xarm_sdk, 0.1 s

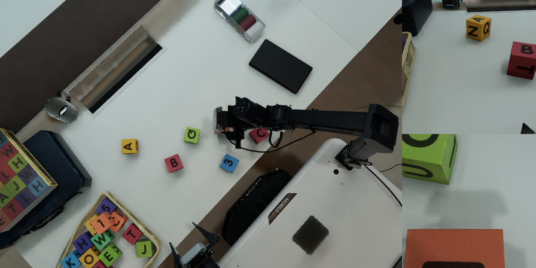R 398 -58 58, 46 42 -78, 68 -73 0, 44. L 241 288 111, 96 -8 -25, -8 -100 -2, 88. Camera 321 131 1059, 11 -11 -99, -71 -70 0
right.set_servo_cartesian([397.7, -58.3, 58.4, 179.7, -38.4, 43.3])
right.set_gripper_position(421)
left.set_servo_cartesian([240.8, 288.4, 111.2, -176.2, -75.4, -8.4])
left.set_gripper_position(850)

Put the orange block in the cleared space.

right.set_servo_cartesian([390.8, -49.9, 60.7, 180.3, -38.8, 44.0])
right.set_gripper_position(0)
